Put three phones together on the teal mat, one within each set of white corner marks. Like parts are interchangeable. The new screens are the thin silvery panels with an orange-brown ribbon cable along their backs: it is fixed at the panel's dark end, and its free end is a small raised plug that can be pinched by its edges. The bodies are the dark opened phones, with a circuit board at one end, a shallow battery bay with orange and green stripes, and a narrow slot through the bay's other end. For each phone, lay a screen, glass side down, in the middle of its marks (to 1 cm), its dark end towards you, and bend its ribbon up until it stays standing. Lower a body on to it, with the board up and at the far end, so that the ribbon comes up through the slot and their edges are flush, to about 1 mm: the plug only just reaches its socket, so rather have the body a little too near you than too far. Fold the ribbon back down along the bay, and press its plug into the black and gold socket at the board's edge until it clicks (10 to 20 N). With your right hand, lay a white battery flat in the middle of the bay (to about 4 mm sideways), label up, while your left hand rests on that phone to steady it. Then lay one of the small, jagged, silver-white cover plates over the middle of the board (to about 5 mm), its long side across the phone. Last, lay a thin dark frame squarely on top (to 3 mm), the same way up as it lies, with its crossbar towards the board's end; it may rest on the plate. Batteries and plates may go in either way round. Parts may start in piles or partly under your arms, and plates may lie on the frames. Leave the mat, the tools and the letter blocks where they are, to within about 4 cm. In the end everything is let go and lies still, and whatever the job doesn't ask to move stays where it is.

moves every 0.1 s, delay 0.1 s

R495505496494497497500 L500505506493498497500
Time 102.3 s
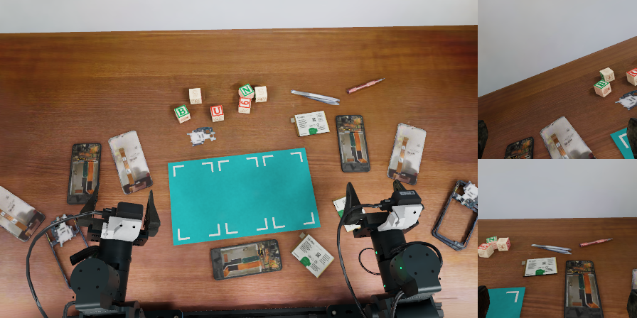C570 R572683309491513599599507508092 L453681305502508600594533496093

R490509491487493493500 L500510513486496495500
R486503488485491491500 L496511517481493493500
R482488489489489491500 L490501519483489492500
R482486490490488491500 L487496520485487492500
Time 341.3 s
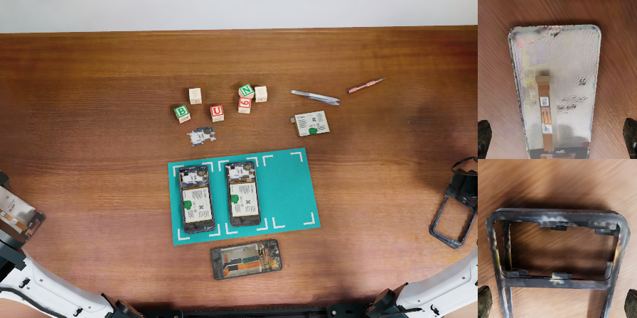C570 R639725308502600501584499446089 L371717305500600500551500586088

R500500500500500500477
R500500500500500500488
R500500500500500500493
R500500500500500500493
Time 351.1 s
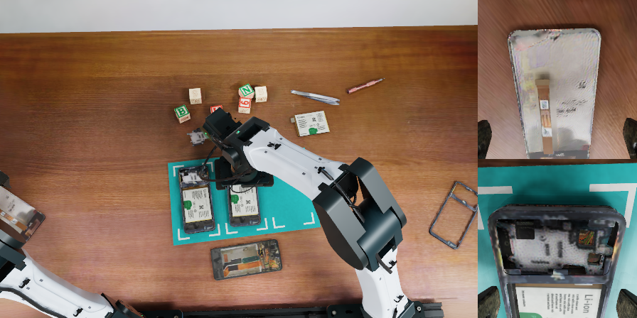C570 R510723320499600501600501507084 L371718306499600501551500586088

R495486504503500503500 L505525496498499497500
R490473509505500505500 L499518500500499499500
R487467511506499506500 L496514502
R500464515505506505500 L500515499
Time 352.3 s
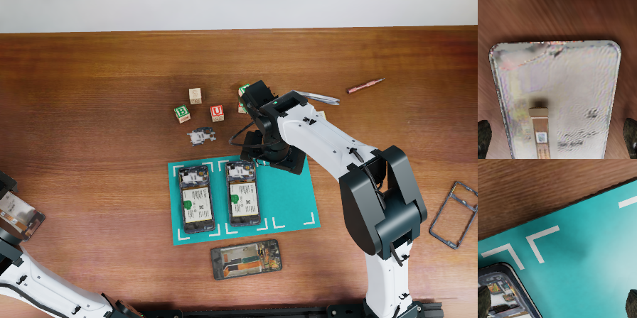C570 R528720331501600498595498469090 L370727305499600501551500586088

R527482526503527502500 L501504499
R527482527503527502495
R527482528503527502495
R527485527503527501500
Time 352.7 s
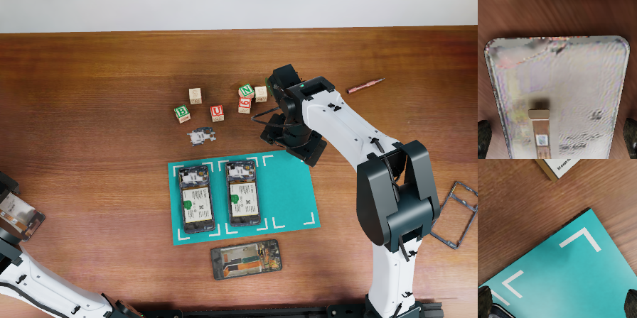C570 R537717337501600499585499448088 L371728305500600500551500586088

R527488526502526501500
R527489525502527501500
R528489526502527501500
R529488526502527501500
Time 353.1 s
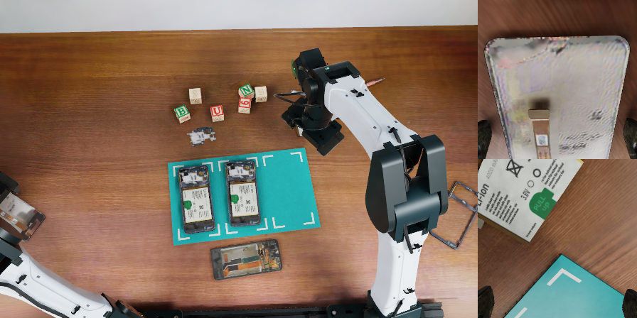C570 R548715345500600499568499427086 L371728305500600500551500586088

R529489527502527501500
R529489527502527501500
R528490527502527501500
R517491519502519501500
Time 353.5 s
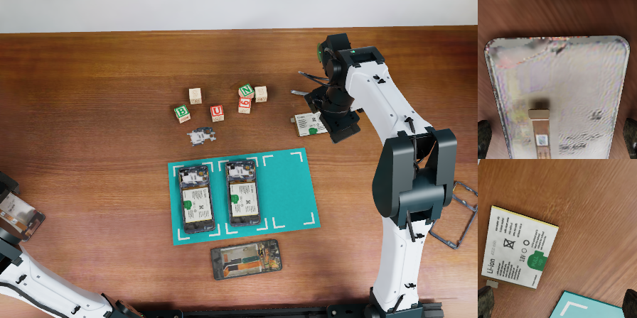C570 R560713353501600499543498410086 L371728305500600500551500586088

R515491517503518501495
R514491516502517500495
R516490518502517500500
R512492513502513500500
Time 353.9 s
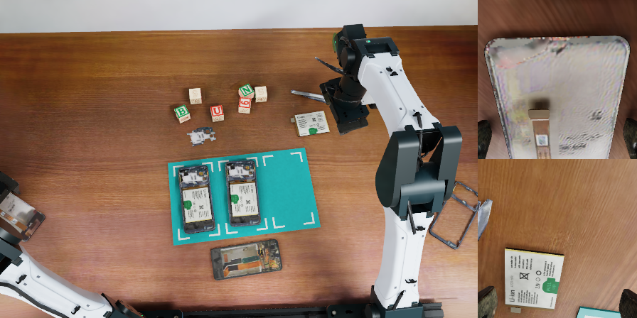C570 R566713358500600499527499404082 L371728305500600500550500586088

R510493511502511500500
R508492511502510500500
R509492512502510500500
R509492510502510500500
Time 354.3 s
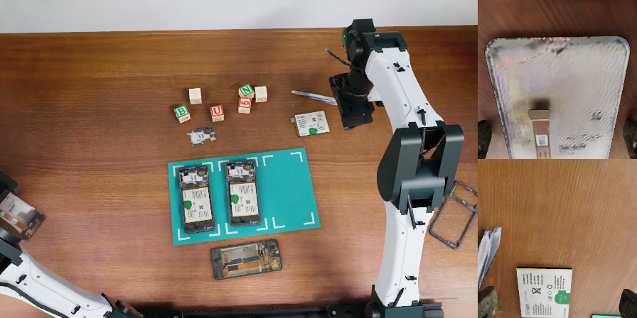C570 R570712361500600499517499401082 L371728305500600500550500586088

R508492509502509500500
R507492509502508500500
R507493510502508500500
R506493508502507500500
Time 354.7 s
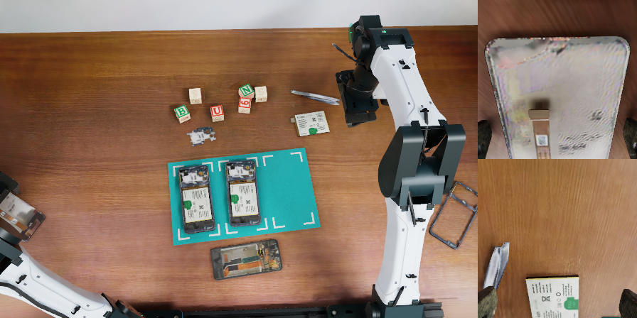C570 R573712362500600499510499400082 L371728305500600500550500586088

R503494506501505500500
R501493505501504500500
R500493505502503500500
R500494504502503500500
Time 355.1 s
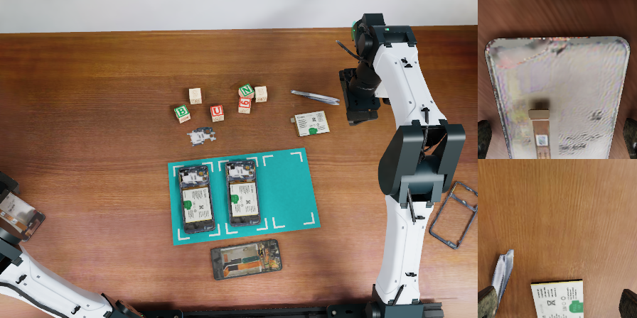C570 R574712363500600499506499400082 L371728305500600500550500586088

R500494504
R500494504
R500495502
hold
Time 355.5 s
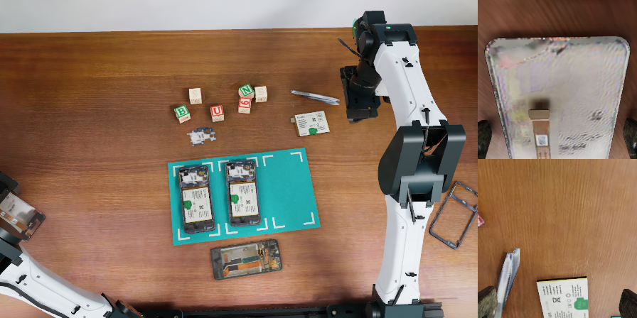C570 R574711364500600500504500400082 L371728305500600500550500586088

hold
hold
hold
L500501500500500501475
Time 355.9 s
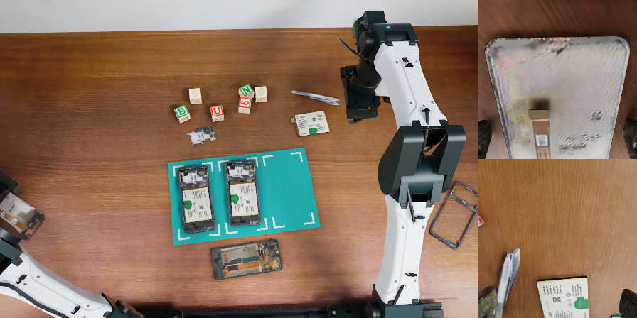C570 R574711364500600500503500400082 L371728305500600500550500587088

L500501500500500501475
L502501499500500500488
L502501499500500500492
L502501499500500500492
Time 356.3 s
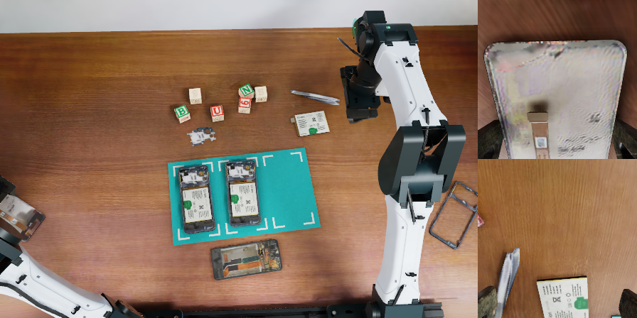C570 R574711364500600500503500400082 L370728305500600500550500587072

L502501499500500500492
L495480506503501504490
L487458514506501509490
L502456511504503506490
L516454509503504504490
L528457505501505501490
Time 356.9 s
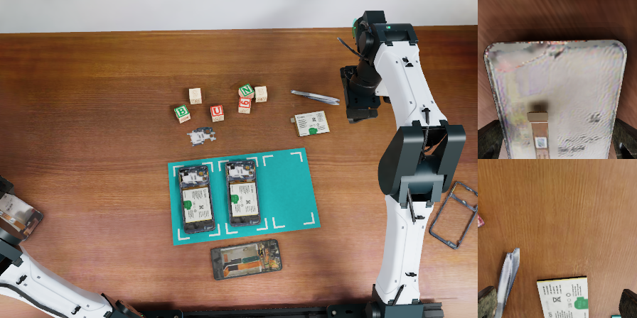C570 R574711364500600500503500400082 L371725305500600500550500587072

L537467507501507501490
L543478508502508502490
L544484507502508502490
L543483508503508503490
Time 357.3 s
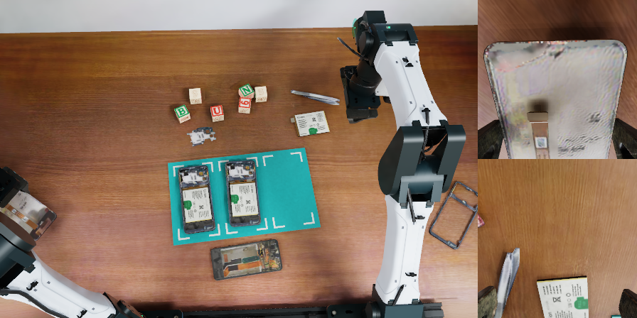C570 R574711364500600500503500400082 L383720305503600498555500583072

L541482509504507504490
L541482509504507504490
L542483510504507504490
L542484510504507503490
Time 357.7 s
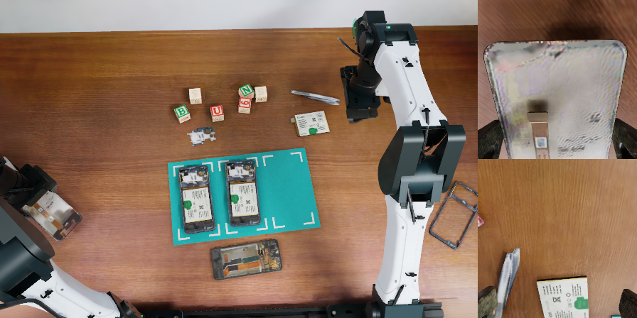C570 R574711364500600500503500400082 L398720306503600497562501578072

L542484509504507503490
L542484509504507503490
L543485509505507503490
L543485509505507503490
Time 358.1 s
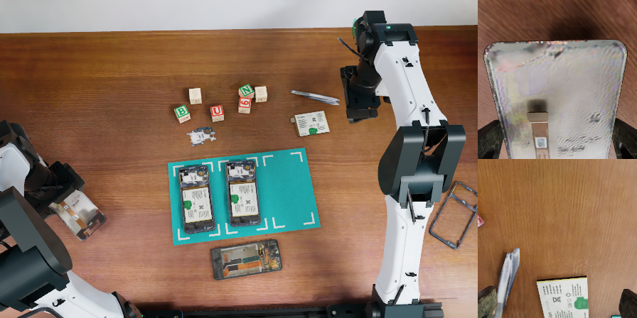C570 R574711364500600500503500400082 L412720308503600496569501573072

L543486508505506503490
L543486509505506503490
L543486509504506503490
L528487507504503502490
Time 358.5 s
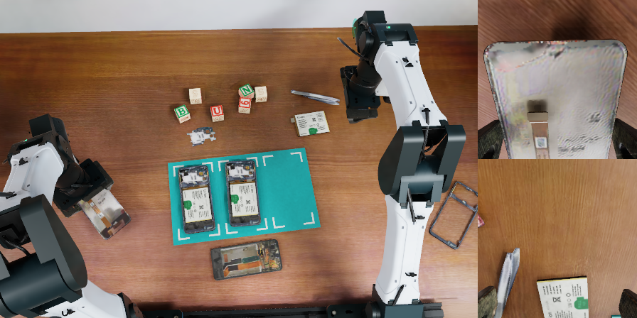C570 R574711364500600500503500400082 L425719309502600496574501567071

L527487506505503502490
L532488505505504502490
L542487507505507502490
L530487507505504502490
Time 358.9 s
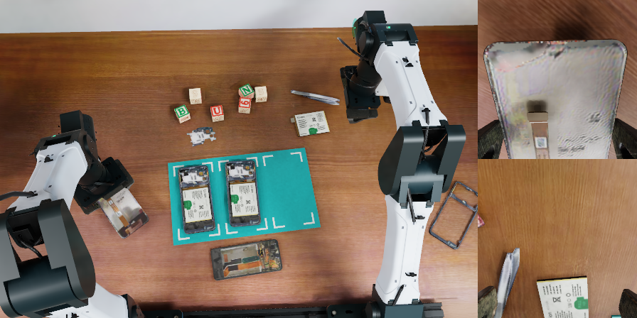C570 R574711364500600500503500400082 L438719310502600496578501562072

L528488508505503502490
L532490510504504502490
L541490512504506502490
L529490511504504502490
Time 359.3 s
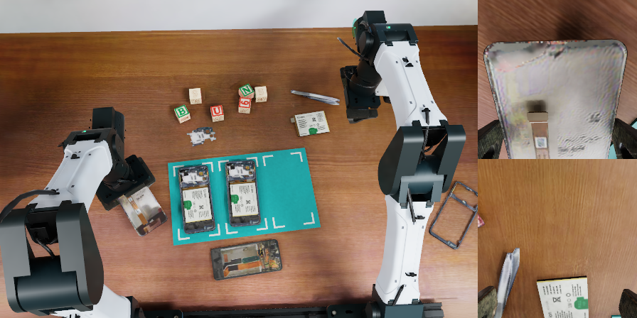C570 R574711364500600500503500400082 L449719312501600496582501557072

L528490511505503501490
L532489511505504501490
L542488512505507501490
L531488512505504501490
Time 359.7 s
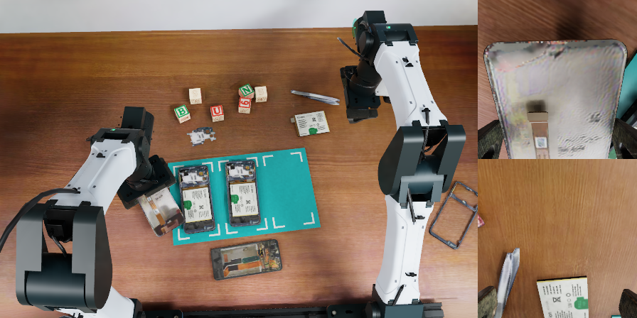C570 R574711364500600500503500400082 L460719312501600495585502552072

L530489511505504501490
L534489510505504501490
L543489511505506501490
L531488510504504501490
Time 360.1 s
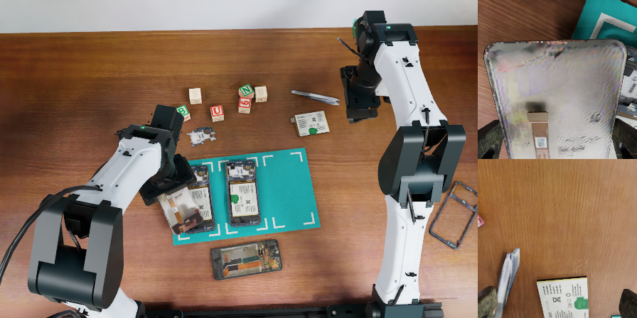C570 R574711364500600500503500400082 L471719313501600496588501547072

L530488510504504501490
L534488510504505500490
L544489510504507500490
L546489510504507500490
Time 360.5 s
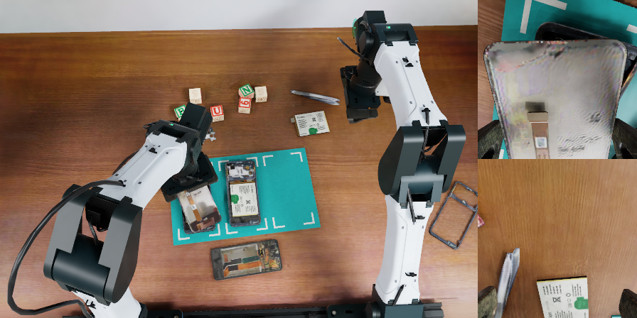C570 R574711364500600500503500400082 L482719315500600497591501542072

L546489510504506500490
L546488509504506500490
L532488508504504500490
L532488508504504500490
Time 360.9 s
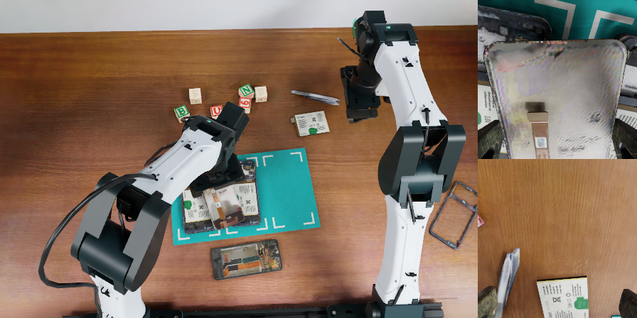C570 R574711364500600500503500400082 L496719317500600497594501535072

L536488508504505500490
L546488509505507499490
L534489506504506499490
L533488507504505499490
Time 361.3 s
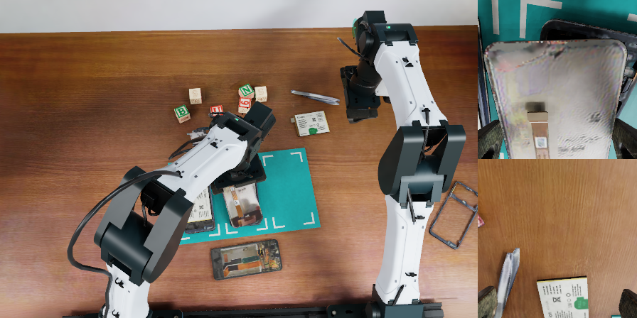C570 R574711364500600500503500400082 L507719318500600497596501529072

L536488508504505500490
L546488508504507499490
L535488505504506499490
L533488506504506499490
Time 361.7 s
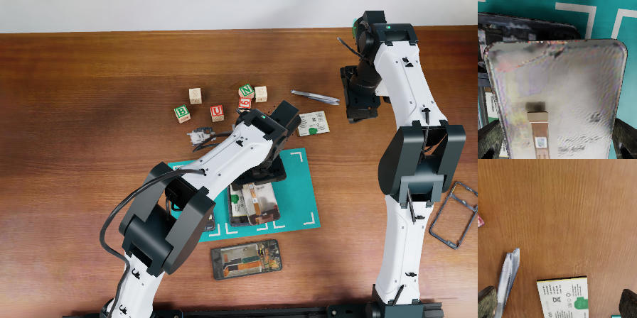C570 R574711364500600500503500400082 L518719319499600497597501524072

L532488507504505499490
L536488507504506499490
L533489503504506499490
L524488503504504499490
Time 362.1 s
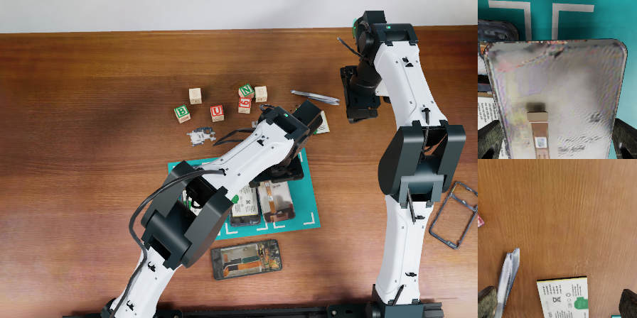C570 R574711364500600500503500400082 L527719321499600497598501519072

L518491504504503499490
L515494504504503499490
L514496503503503499490
L514496502503503499490
